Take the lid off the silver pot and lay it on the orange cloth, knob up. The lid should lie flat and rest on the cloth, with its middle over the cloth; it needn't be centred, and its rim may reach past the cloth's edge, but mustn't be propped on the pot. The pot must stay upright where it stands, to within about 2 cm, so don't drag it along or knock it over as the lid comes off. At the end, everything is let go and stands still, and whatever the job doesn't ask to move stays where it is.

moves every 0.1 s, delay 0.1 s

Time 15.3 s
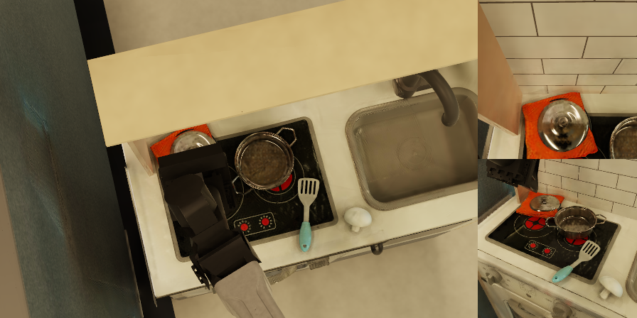C579 R481836306482567572597501524051

R503498498
R502500499
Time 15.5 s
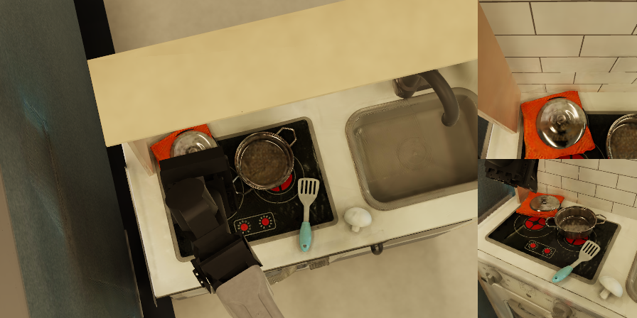C579 R481835306482566573597500523051

hold
hold
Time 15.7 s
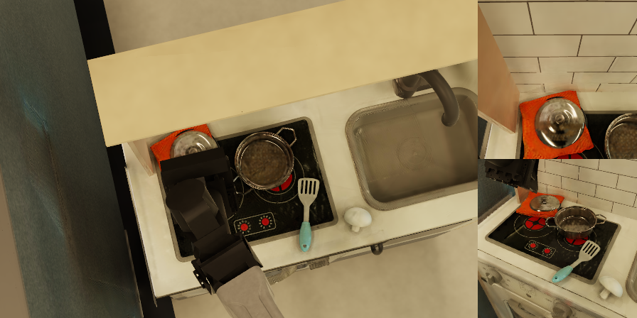C579 R482835306483566573597500523051

hold
hold
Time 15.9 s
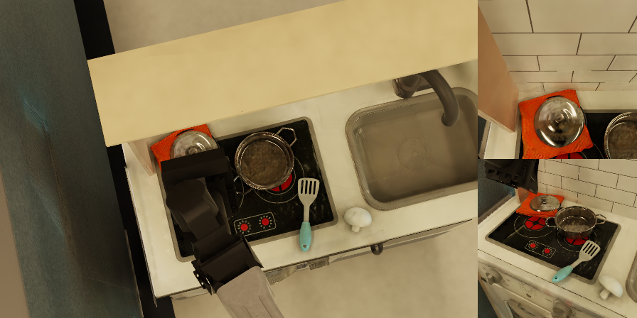C579 R482836306483566573597500523051

hold
hold
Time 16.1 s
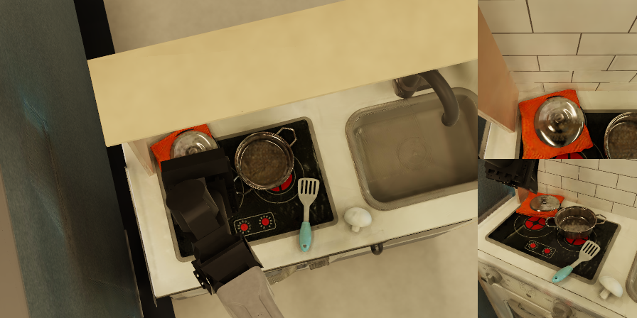C579 R482836306483566573597500523051

hold
hold
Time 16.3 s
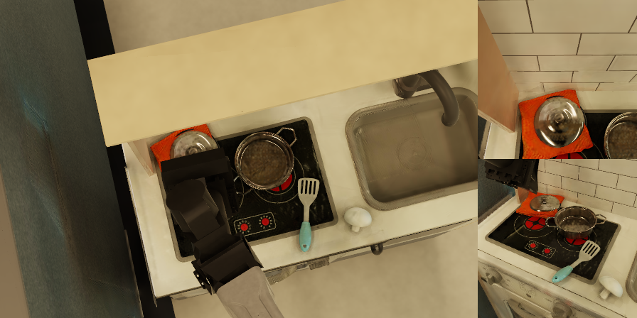C579 R482836306483566573597500523051

hold
hold
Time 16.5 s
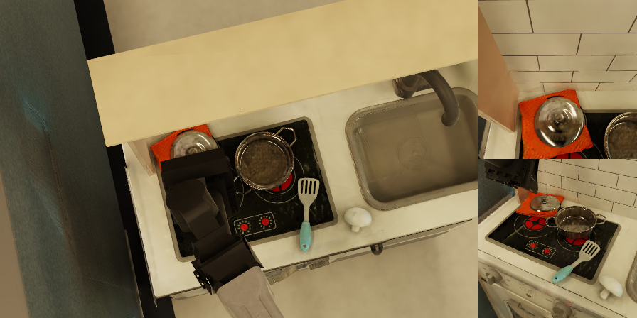C579 R482836306483566573597500523051

hold
hold
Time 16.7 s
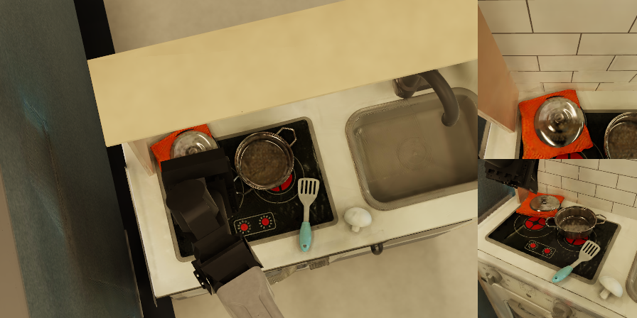C579 R482836306483566573597500523051

hold
hold
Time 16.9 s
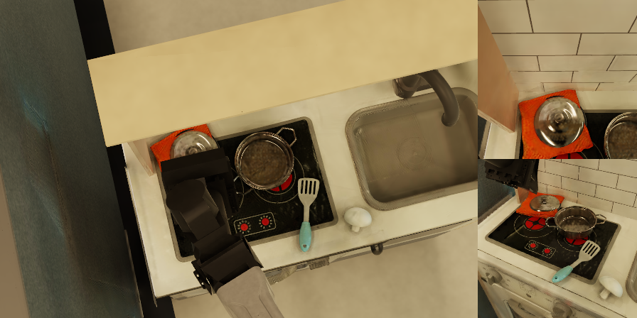C579 R482836306483566573597500523051

done
